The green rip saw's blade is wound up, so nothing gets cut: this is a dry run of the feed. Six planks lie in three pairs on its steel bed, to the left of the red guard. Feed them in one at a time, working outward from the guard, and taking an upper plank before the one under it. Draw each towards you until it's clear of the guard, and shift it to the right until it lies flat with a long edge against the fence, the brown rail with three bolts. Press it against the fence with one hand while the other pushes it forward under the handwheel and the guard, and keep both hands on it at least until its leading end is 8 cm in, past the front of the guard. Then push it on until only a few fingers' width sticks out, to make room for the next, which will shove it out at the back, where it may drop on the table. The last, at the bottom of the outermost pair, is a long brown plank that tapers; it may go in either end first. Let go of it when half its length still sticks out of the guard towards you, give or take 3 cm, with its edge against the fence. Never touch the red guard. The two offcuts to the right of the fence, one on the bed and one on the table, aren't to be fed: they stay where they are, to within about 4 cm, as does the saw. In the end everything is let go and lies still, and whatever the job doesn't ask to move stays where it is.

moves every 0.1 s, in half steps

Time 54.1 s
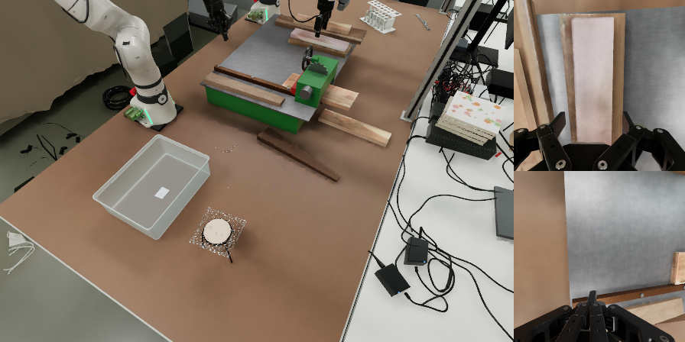C553 R466662553527595485584469455000e357556497 L577679593499600500450500414087e537559693

L507560500
L507546504
L506532506
L506518509499500494460
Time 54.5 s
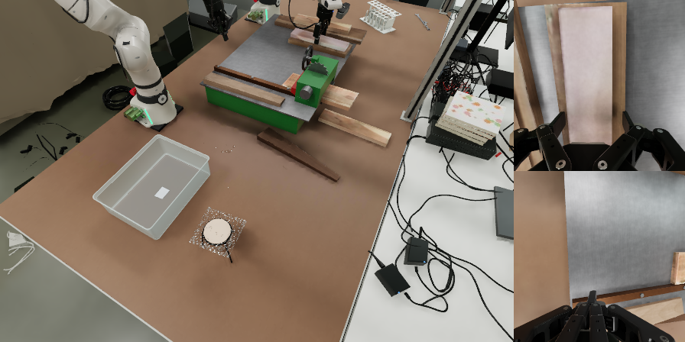C553 R466662553527595485584469455000e357556497 L577686592498600500449499414085e540561690

L505506510499498494460
L505500510499498494460
L504498512499498494460
L504498512499500494460
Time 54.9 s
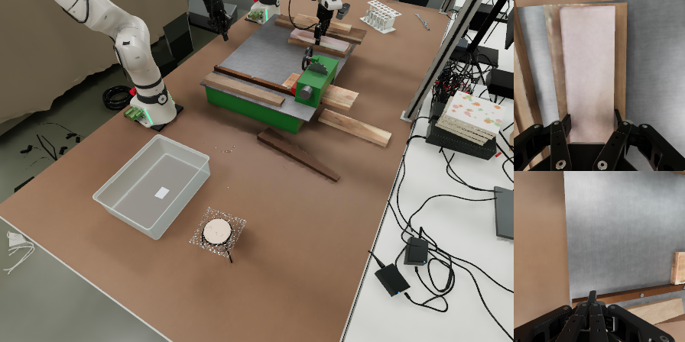C553 R466662553527595485584469455000e357556497 L578687592498600500449499414064e540561690

L503496511500500496460
L500482512500500496460
L496468514
L495460516
L493452519
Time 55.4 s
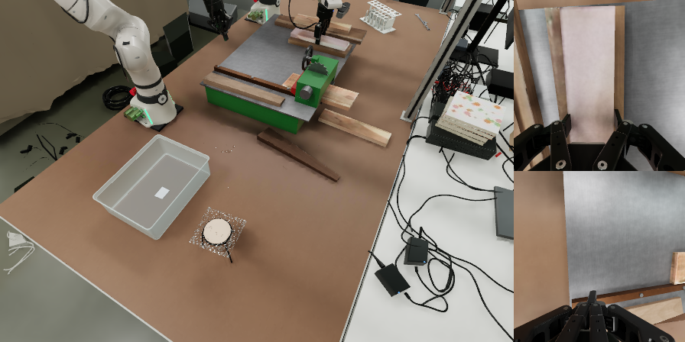C553 R466661553527595485584469455000e357556497 L578685592499600499449499414064e539561690

L492458521
L491468522
L491478522
L490484524
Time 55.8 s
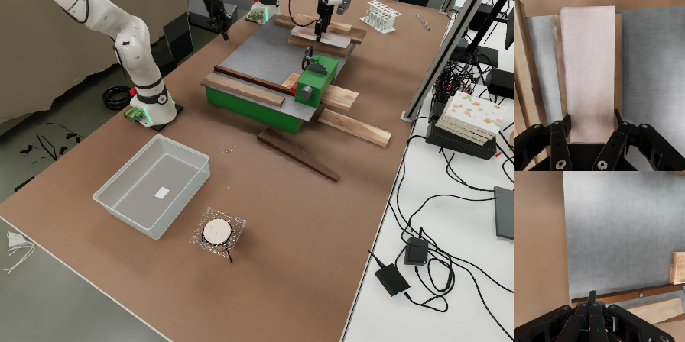C553 R466661553527595485584469455000e357556497 L578682592500600498448499414064e538560691

L490486524
L491486522
L492486521
L493490515
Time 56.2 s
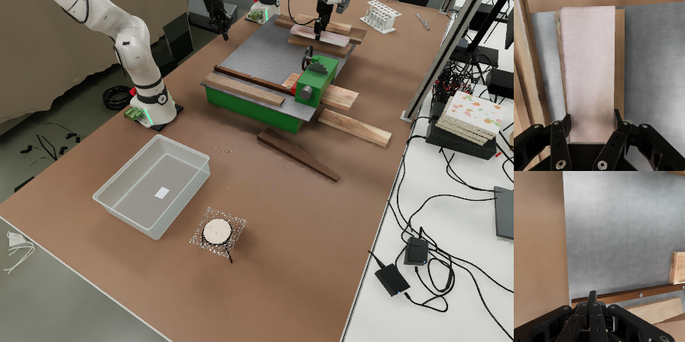C553 R466661553527595485584469455000e357556497 L577681594500600500449500414064e537559692

L496494510
L498498503
hold
L501504498
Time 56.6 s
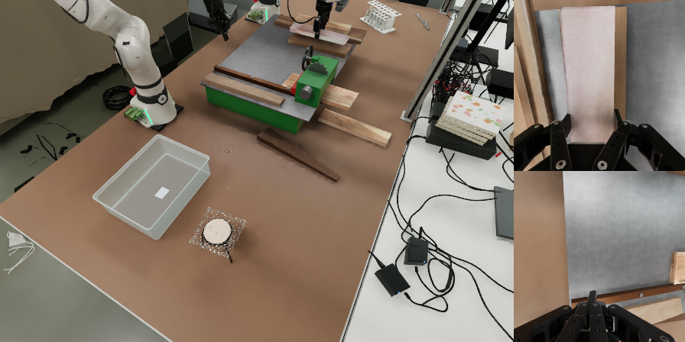C553 R466661552527595485584469455000e357556497 L576680595500600500449500414064e536558694

L502504497
L502502497
L502502497
L503502495
L502502497
L503502495
L503502495
L503502495
L503502495
L503502495
L503502495
L502500494
L500500496
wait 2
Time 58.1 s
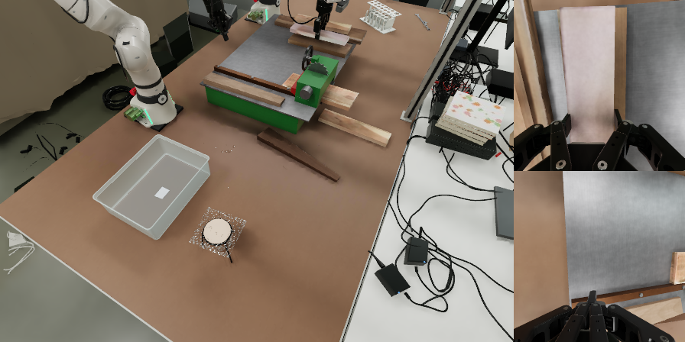C553 R466661552527595485584469455000e357556497 L576680594500600500449500414064e536559693

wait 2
L489500507
L478500512
L446500530
L418500548498498499490
L385498570
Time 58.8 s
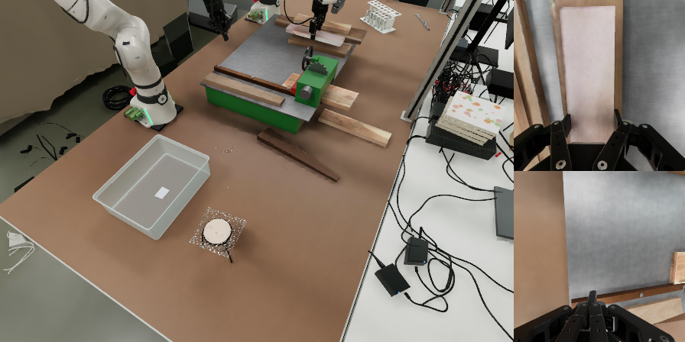C553 R466661552527595485584469455000e357556497 L569682596498600501449500414064e533558695

L366492586498496496490
L361490582497496493490
L363490575495496492490
L375492544495496492490
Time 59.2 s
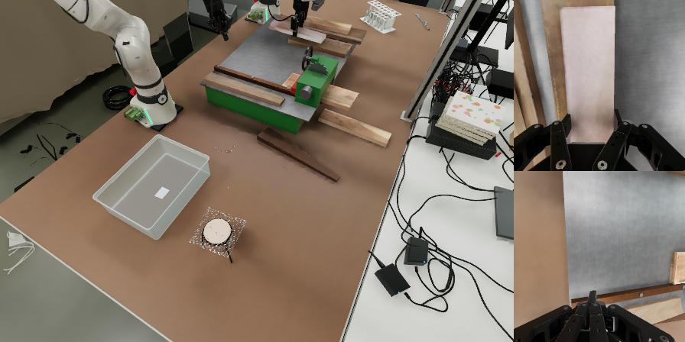C553 R466661552527595485584469455000e357556497 L547681604498600502450501413064e523554702

L386496520494496494490
L399498477494496494490
L405502440496498495490
L414504401
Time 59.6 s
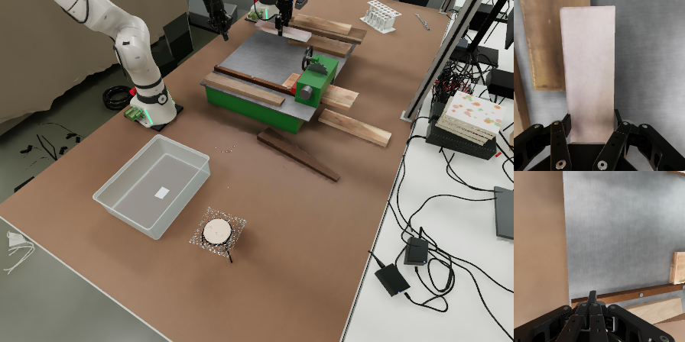C553 R466661552527595485584469455000e357556497 L530680601500600501451500413064e519554703

L422508366
L424512343
L425518334
L425520330
